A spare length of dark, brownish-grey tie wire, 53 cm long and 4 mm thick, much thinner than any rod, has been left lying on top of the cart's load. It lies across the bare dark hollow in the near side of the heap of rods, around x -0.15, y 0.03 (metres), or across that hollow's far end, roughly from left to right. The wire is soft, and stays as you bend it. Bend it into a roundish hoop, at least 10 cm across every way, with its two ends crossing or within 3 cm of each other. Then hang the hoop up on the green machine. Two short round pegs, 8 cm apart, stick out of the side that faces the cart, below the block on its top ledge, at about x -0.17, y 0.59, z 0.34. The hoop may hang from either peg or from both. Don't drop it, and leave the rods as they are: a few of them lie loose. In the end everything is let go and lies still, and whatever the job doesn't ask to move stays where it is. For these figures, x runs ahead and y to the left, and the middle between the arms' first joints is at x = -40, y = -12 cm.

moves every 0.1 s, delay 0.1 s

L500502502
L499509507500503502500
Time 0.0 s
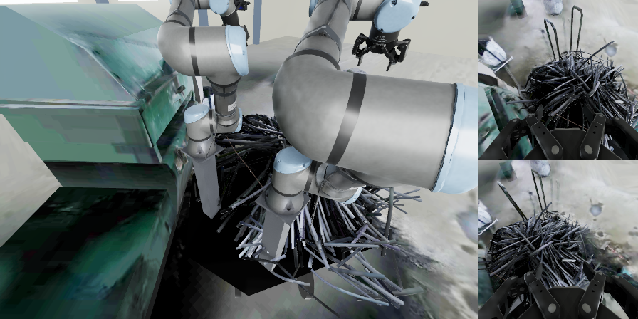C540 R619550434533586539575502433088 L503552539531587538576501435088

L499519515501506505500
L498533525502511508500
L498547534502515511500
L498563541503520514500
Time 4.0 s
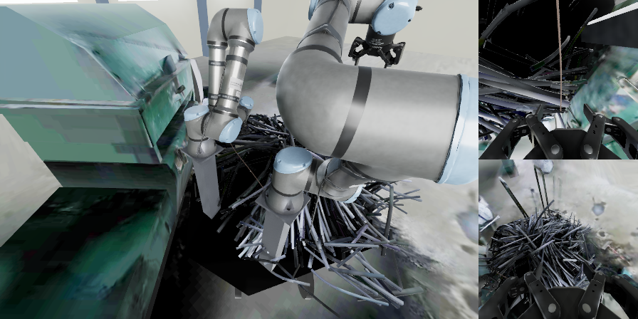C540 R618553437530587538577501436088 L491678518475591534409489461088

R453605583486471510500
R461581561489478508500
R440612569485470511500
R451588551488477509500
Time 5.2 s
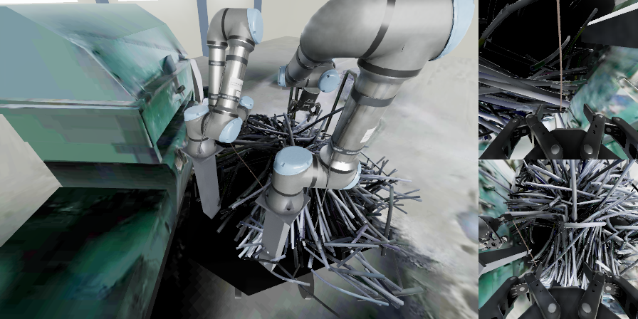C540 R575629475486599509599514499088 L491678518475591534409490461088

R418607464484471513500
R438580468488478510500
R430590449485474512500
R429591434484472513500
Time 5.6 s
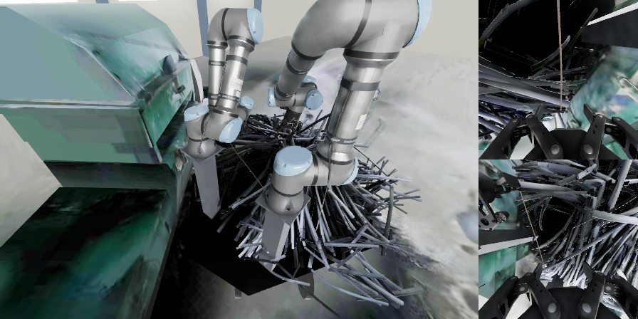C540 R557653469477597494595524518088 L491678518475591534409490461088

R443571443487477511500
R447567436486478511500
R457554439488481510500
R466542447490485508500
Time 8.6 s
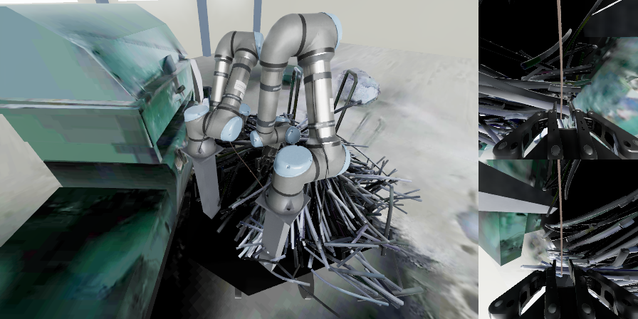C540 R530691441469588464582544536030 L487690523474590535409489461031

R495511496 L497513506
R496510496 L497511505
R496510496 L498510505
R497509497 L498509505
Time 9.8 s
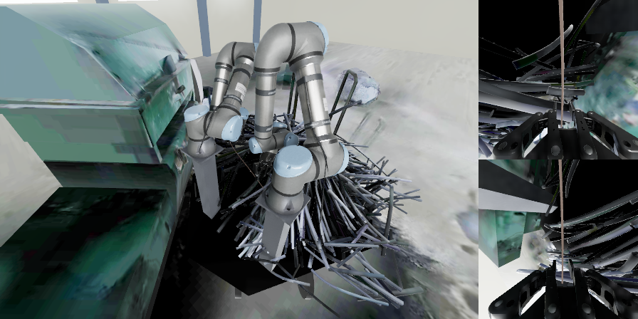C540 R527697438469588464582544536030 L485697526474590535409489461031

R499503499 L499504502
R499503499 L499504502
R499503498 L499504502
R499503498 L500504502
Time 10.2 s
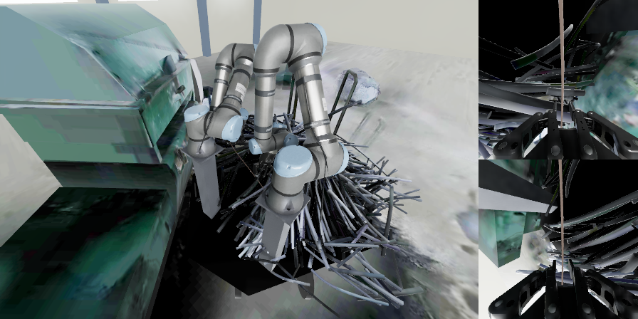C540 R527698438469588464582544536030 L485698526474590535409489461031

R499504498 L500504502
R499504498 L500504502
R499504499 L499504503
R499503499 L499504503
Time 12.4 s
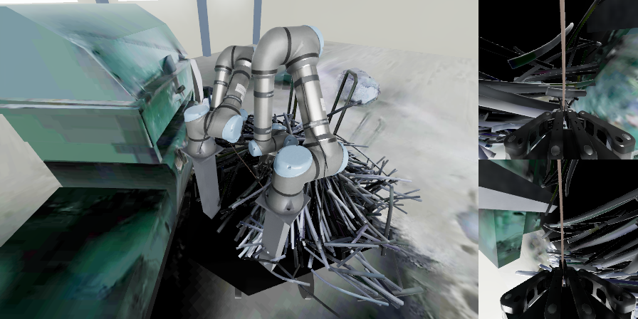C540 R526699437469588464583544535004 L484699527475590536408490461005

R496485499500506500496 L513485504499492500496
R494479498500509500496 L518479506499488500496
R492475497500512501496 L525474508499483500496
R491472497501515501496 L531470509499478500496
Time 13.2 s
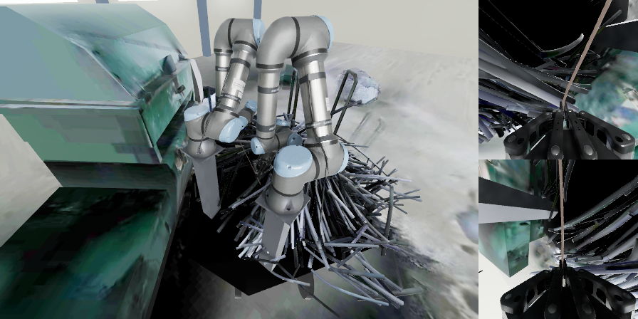C540 R524689437462588471588544520004 L495689530467591526422489439005

R493471504501523501496 L541466503499467500496
R494471506501524501496 L541467502499467500496
R495472507501524501496 L540468500499467500496
R497473508500524500496 L540469499499467500496
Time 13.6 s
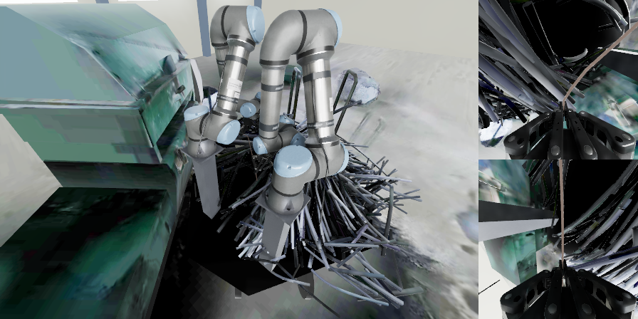C540 R522682438457588480589545503004 L505682531461591515441488420005

R498474510500524500496 L539469498499466500496
R499474511500524500496 L538470497499466499496
R500475513500524500496 L537471495500466499496
R501475514500524501496 L537471494500466499496
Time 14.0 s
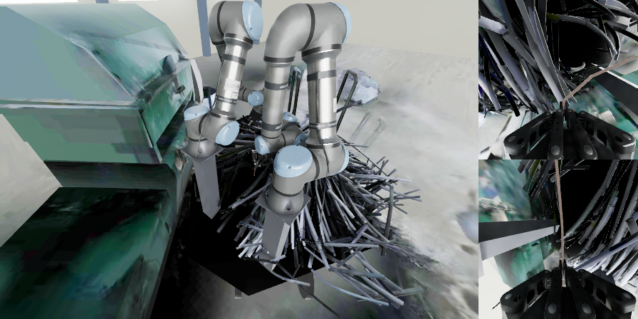C540 R521676441454588490588545485004 L514675530459591503465487407005

R503476516500524501496 L535472492500467500496
R504476517500524501496 L534473491499467500496
R506477519500524500496 L532475489499467500496
R508478520501524500496 L531476488499467500496
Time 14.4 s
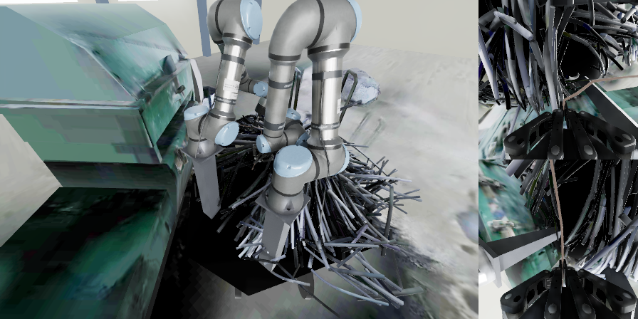C540 R522670445452588499583546468004 L522669529460591491492487401005

R510479522501524500496 L529477486500466500496
R512479523501524500496 L527477485500466500496
R514479524500524500496 L525477484500466500496
R515479525500524500496 L523477484500466499496
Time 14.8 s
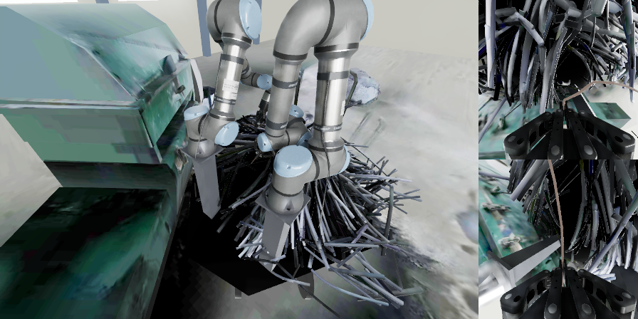C540 R524664450453588510575546453004 L529663525465591480520487403005

R518478526500524501496 L521476484499467499496
R519477527500524501496 L519476484499467499496
R521476527500524500496 L517475483499467500496
R523475527500524500496 L516474483500466500496
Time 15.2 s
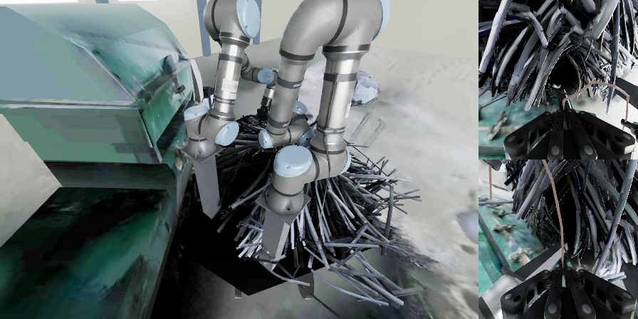C540 R528659456455587519564546439004 L534658521472592471546486412005

R525475526500524500496 L514474483500466500496
R526474526500524500496 L513473483500466500496
R527474526500524500496 L511473484500466500496
R528474526500524500496 L510473484500466500496
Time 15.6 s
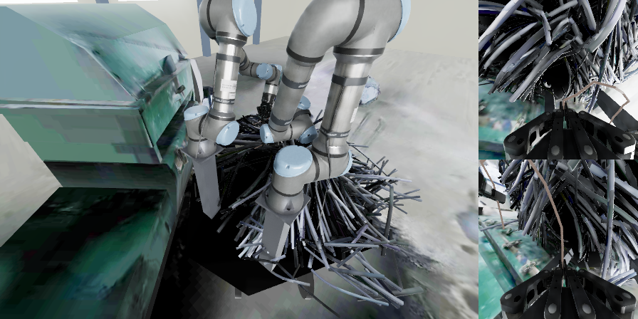C540 R533653462460587528551546427004 L537652517481592464568486428005

R529473525500524500496 L509472484500467500496
R530473525500524500496 L509472484500467500496
R530473525500524500496 L509471484500467500496
R530473525500524500496 L509471484500466500496
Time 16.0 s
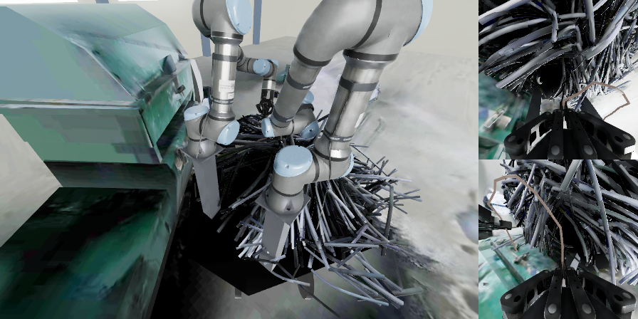C540 R540646469466587535535546419004 L539645513492592461586486450005

R530472526500524500496 L509471484500466500496
R530472526500524500496 L509472484500466500496
R530472526500524500496 L508472484500466500496
R530472525500524500496 L508472484500467500496
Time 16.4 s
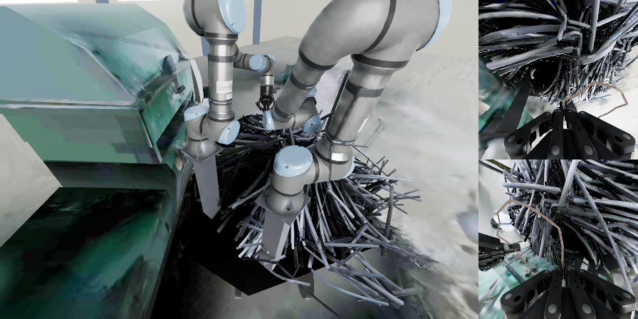C540 R546640474472587541520547414004 L541639510502592460595486473005

R530473525500524500496 L508472485500467500496
R531473524500524500496 L508472486500467500496
R529475522500523500496 L508473488500468500496
R528476520500522500496 L507475489500469500496
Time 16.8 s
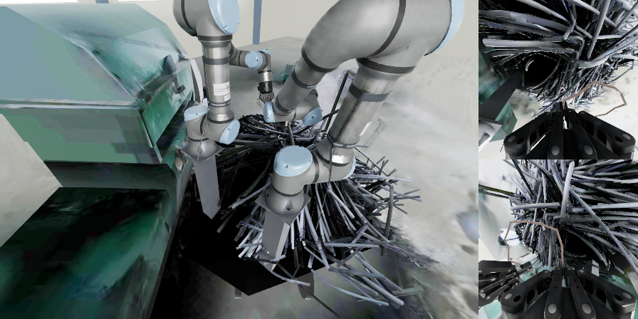C540 R554633481482587546501547412004 L543631505514592463599486503005

R521482514500516500496 L505481493500477500496
R514488509500511500496 L503488495500485500496
R508494505500506500496 L502493498500492500496
R504497503500503500496 L501497499500496500496
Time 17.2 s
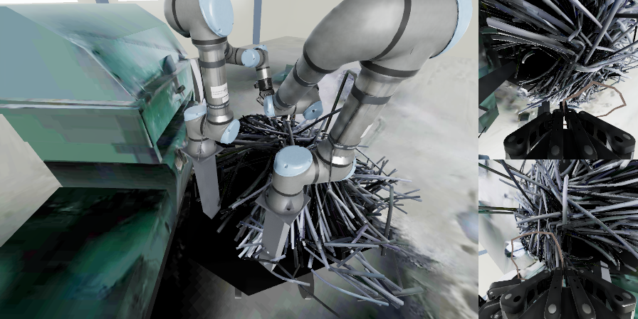C540 R559628485489587548488547412005 L545627503521592467596486523005

R502499501
hold
hold
hold
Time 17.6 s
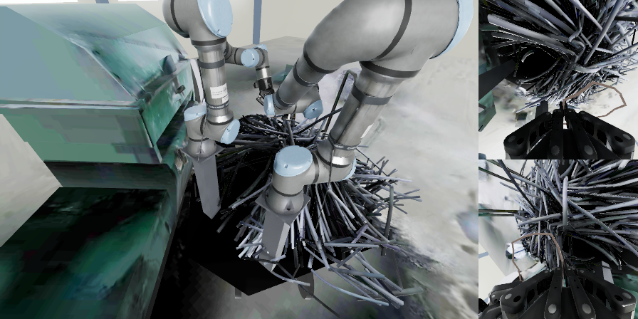C540 R560628485490587548486547413005 L545626503522592467596486526005

hold
R500500500500500500520
R500500500500500500520
R500499499500500500522
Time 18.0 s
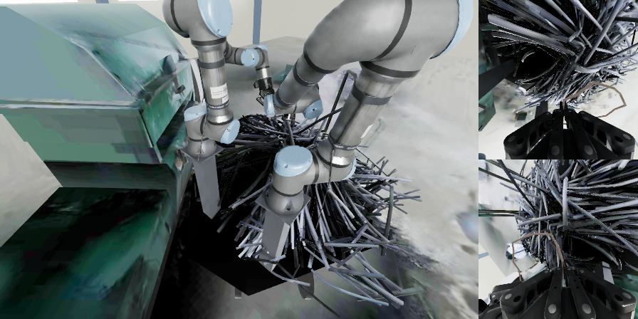C540 R560628485490587548486547413005 L545626503522592467596486526005

R500498499500500500522
R501494496500500500516
R501491494500500500506
R502481490500500500520
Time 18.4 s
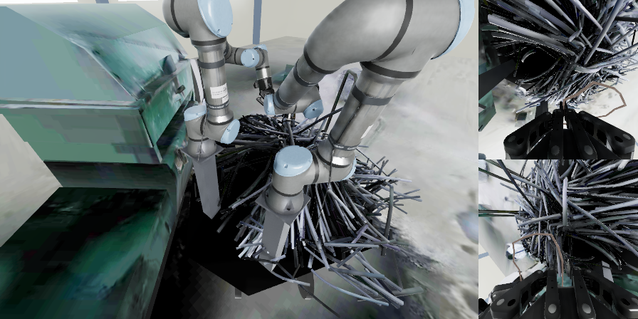C540 R560627485490587548486547413026 L545626503522592467596486526005

R503473485500500500519
R504463480500500500540
R505455476500500500540
R505451473500500500540
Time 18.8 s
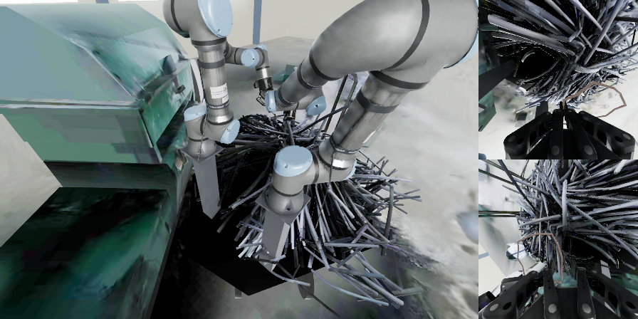C540 R561621481490587548486547413044 L545626503522592467596486526005

R505448471500500500540
R504460478500499500531
R502472484500499500518
R501484491500499500509
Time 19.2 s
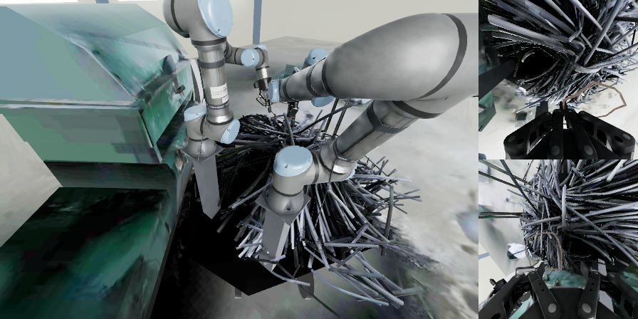C540 R563610475490587548486547413081 L545626503522592467596486526005

R500492495
R500496498
R499498499
hold
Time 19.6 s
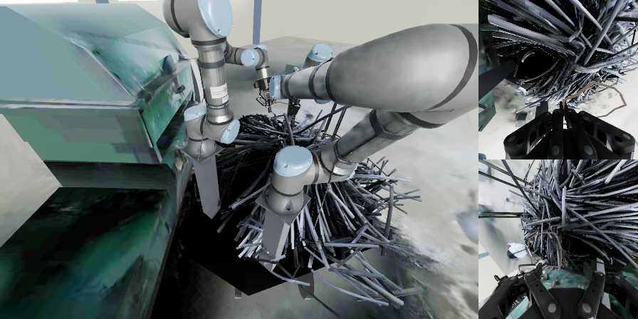C540 R563607474490587548486547413088 L545626503522592467596486526005

hold
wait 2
L495500504501498501496
L491500508502496502496
L486500512504494503496
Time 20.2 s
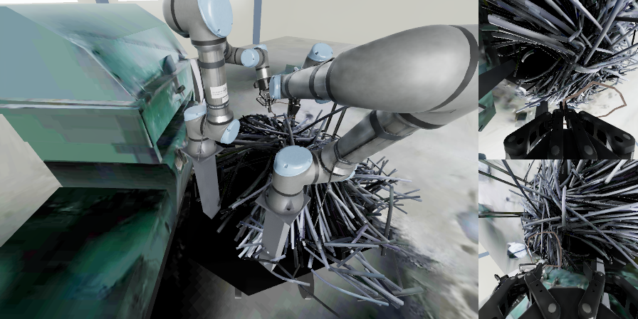C540 R563607474490587548486547413088 L545626503522592467596486526005

L483501514504493504496
L482501514505492504496
L481501515505492504496
L480501515505492504496
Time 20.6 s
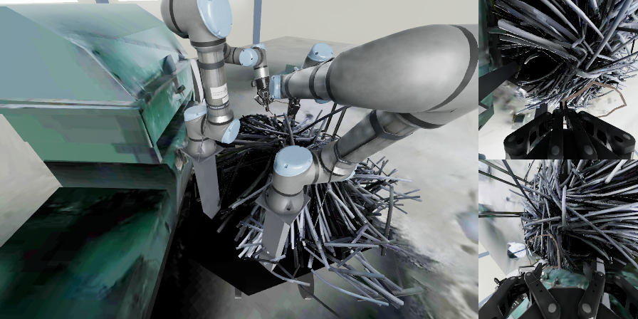C540 R562607474490587548486547413088 L541626506521594472594488531005

L479501515505492504496
L479501515506492505496
L479501515506492505496
L482501513505493504496
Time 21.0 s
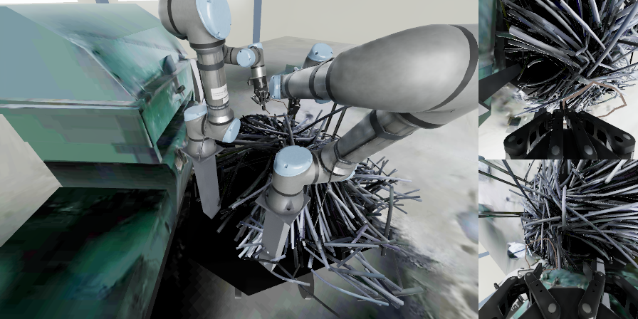C540 R562607474490587548486547413088 L537626509520595476593489536005

L482501513505493504496
L482501513505492504496
L480501514505492504496
L479501514505492504496
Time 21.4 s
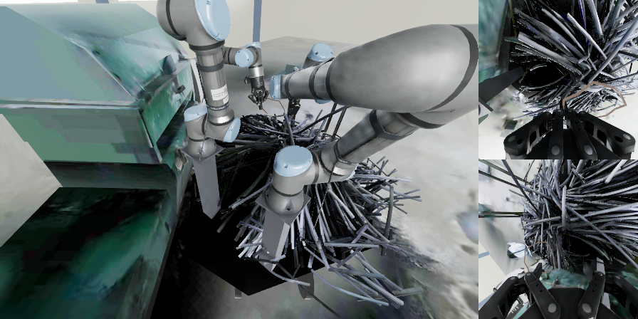C540 R563607474490587548486547413088 L532626513517597482591491542005

L479501514505492504496
L479501514505491504496
L482501512504493504496
L482501512504493504496
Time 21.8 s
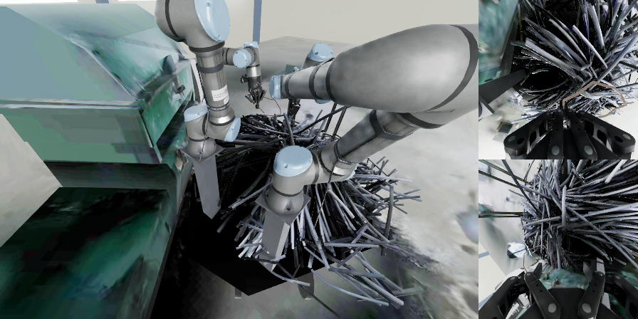C540 R563607474490587548486547413088 L527626516515598488588492547005

L481501512505493504496
L480501512505492504496
L479501512505492504496
L478501513505491504496
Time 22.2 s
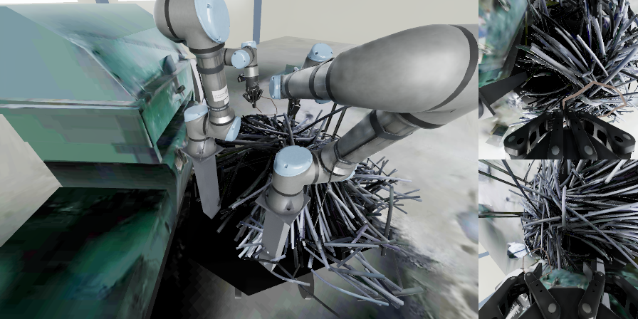C540 R563607474490587548486547413088 L523627519512599492585493552005

L478502513506491504496
L482501511505493504496
L482501510505493504496
L481501510505493504496
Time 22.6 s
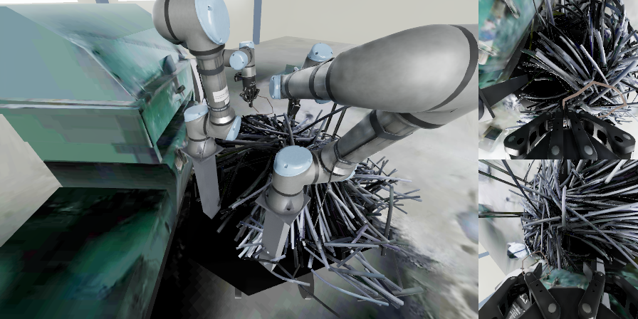C540 R563607474490587548486547413088 L518627522510600497581494558005

L480501511505492504496
L478501511505492504496
L477501512505491504496
L477501512505491505496
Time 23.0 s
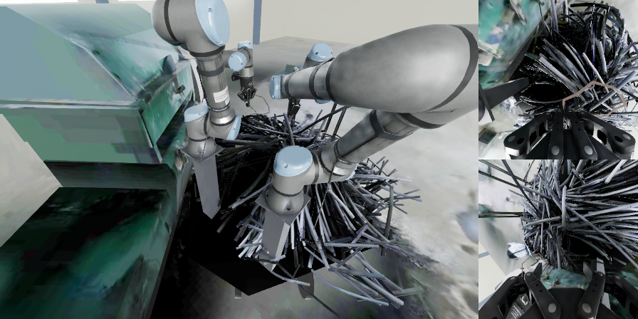C540 R563607474490587548486547413088 L513627525506600502578494562005

L482501510504493504496
L482501509504493504496
L481501509505493504496
L479501509505493504496
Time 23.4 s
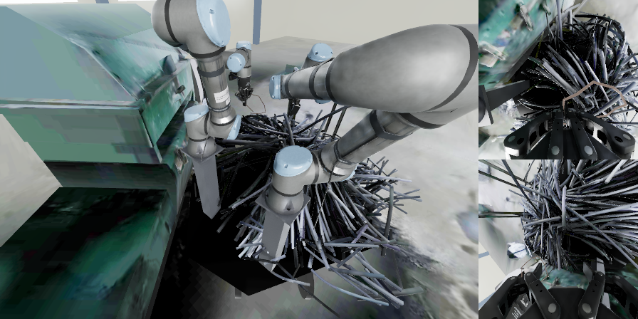C540 R563607474490587548486547413088 L509627527502600506574494567005

L478501510505492504496
L477501510505492504496
L476501511506491504496
L481501508505493504496
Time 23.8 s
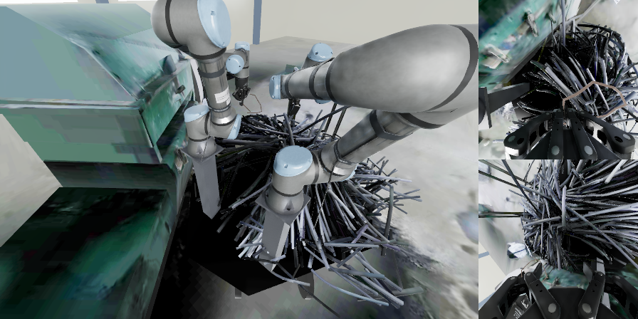C540 R563607474490587548486547413088 L504627529499600509570494571005

L481501508505493504496
L481501508505493504496
L479501509505492504496
L477501509505492504496
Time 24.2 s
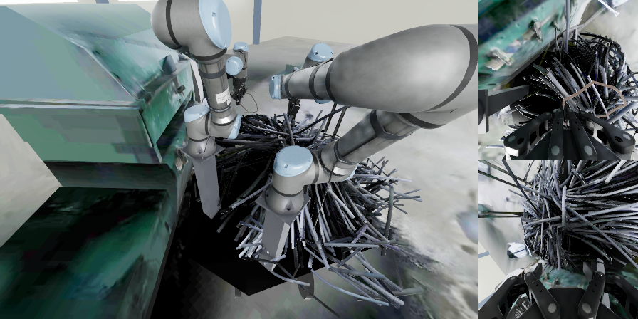C540 R563607474490587548486547413088 L499627531495599514566493575005

L476501509505491504496
L476501509505491505496
L481500507504493504496
L481500507504493504496
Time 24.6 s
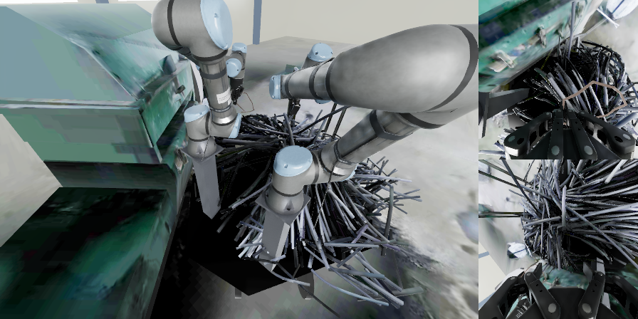C540 R563607474490587548486547413088 L494627534490598518560492579005

L481500507504493504496
L479501507505493504496
L477501507505492504496
L476501508506492504496
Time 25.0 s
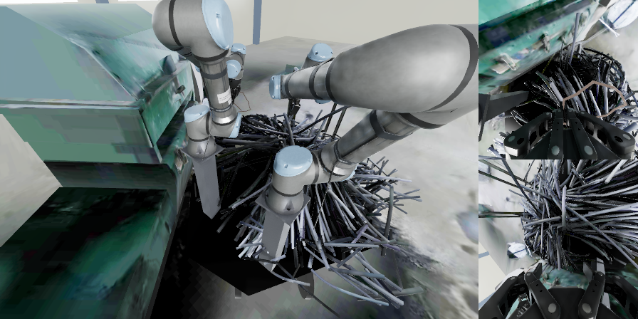C540 R563607474490587548486547413088 L489627535486597520556491582005

L475501508506491504496
L481501506505493504496
L480501506504493504496
L480500505504493504496
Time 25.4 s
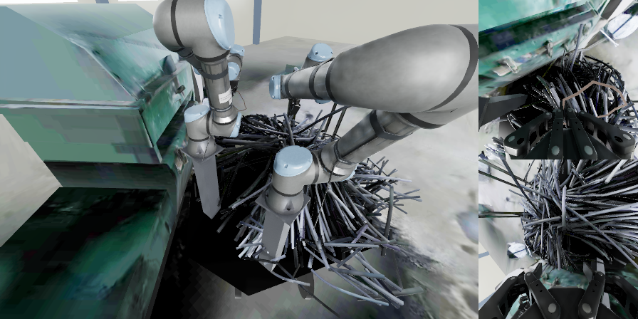C540 R563607474490587548486547413088 L484628537481595524551489585005

L478501506505492504496
L476501506505492504496
L476501506505491504496
L475501506505491505496
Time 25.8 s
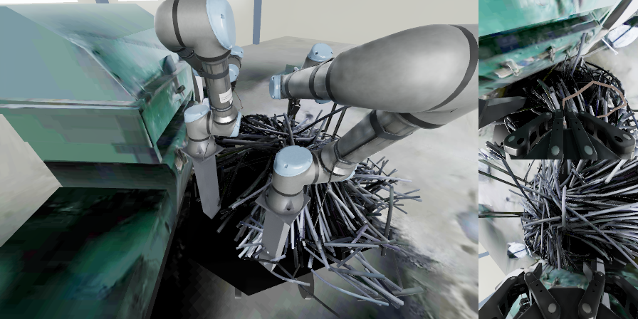C540 R563607474490587548486547413088 L479628538477594526546487588005

L481501505504493504496
L480501505504493504496
L480501504505493504496
L478501504505493504496
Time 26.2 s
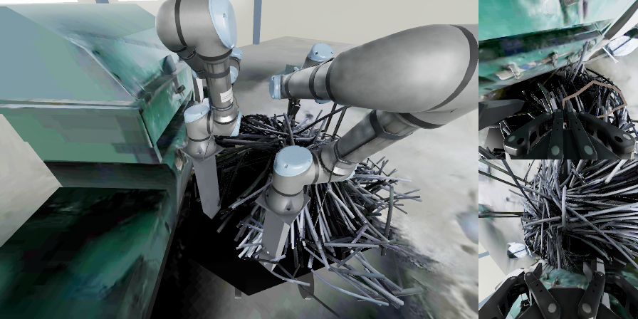C540 R563607474490587548486547413088 L474628540472592528541485590005

L476501505505492504496
L475501505505492504496
L475501505505491505496
L480501504504493504496
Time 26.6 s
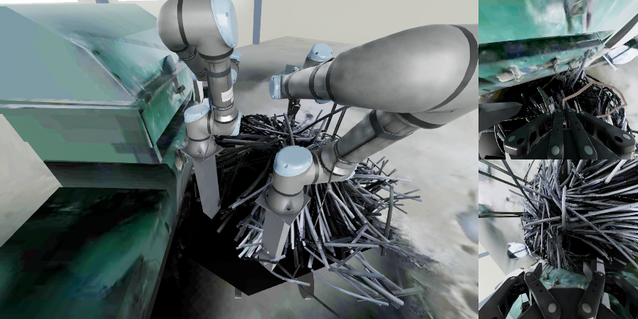C540 R563607474490587548486547413088 L468628541467589530535482592005

L480501503504493504496
L479501503505493504496
L478501503505492504496
L476501503505492504496
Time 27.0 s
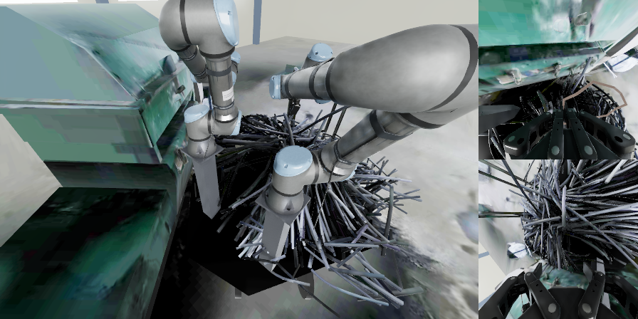C540 R563607474490587548486547413088 L463628542462587531530480593005

L475501503505491504496
L474501503505491504496
L479500503504493504496
L479500502504493504496
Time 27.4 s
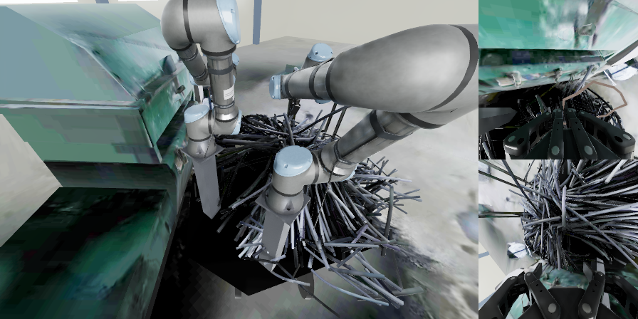C540 R563607474490587548486547413088 L458628543457584532525477594005

L479500502505493504496
L478501502505493504496
L476501502505492504496
L475501502505492504496
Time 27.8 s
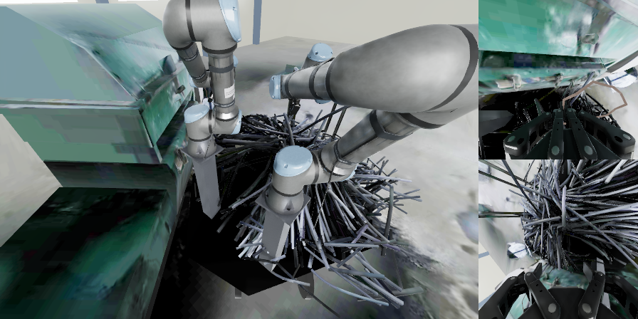C540 R563607474490587548486547413088 L453628543453582532521474594005

L474501502505491505496
L479501501504493504496
L479501501504493504496
L479501501505493504496
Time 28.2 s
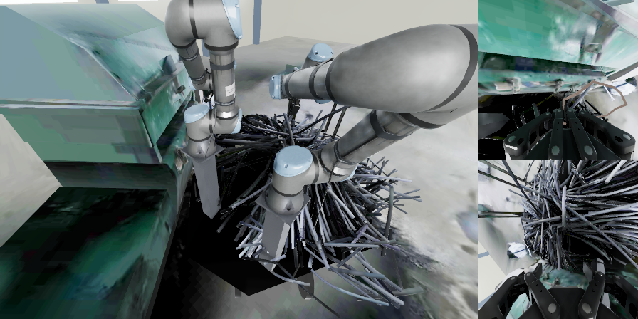C540 R563607474490587548486547413088 L447628544447579532515471594005

L477501501505492504496
L476501501505492504496
L475501500505492504496
L474500500505492504496
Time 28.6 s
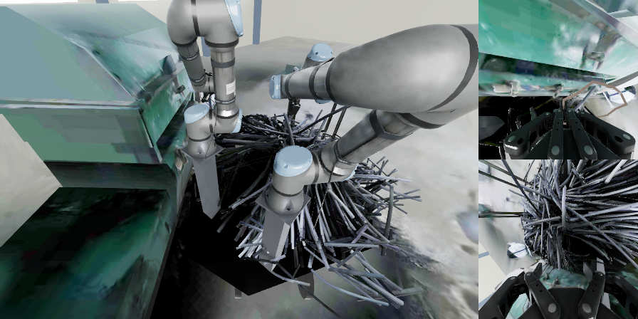C540 R563607474490587548486547413088 L442628544443575532510467594005

L479500500504493504496
L478500500504493504496
L478501500505493504496
L477501499505492504496
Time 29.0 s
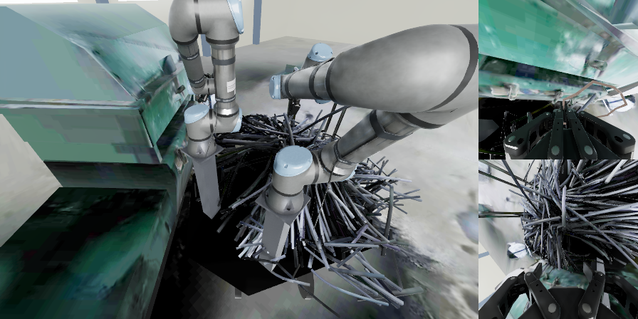C540 R563607474490587548486547413088 L436628545438572532505464593005

L478501499505492504496
L479501499504493504496
L480501499504493503496
L482500499504494503496
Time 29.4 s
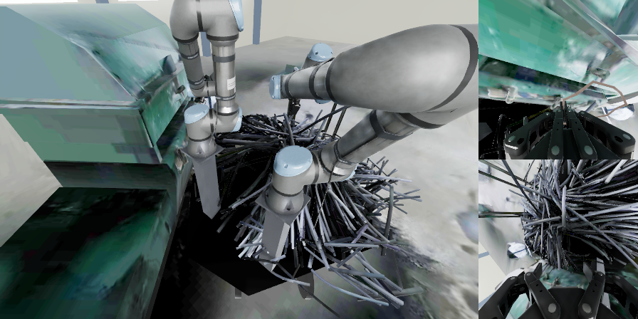C540 R563607474490587548486547413088 L431628545434569530501460592005

L483500499503494503496
L486500499503496502496
L487501499502496502496
L489501499502496502496
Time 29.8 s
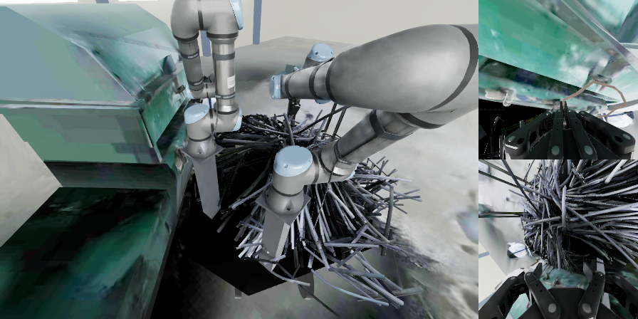C540 R563607474490587548486547413088 L427628545431567529498457590005

L489501499502497502496
L490501499502497502496
L490500499502497502496
L491500499501497501496
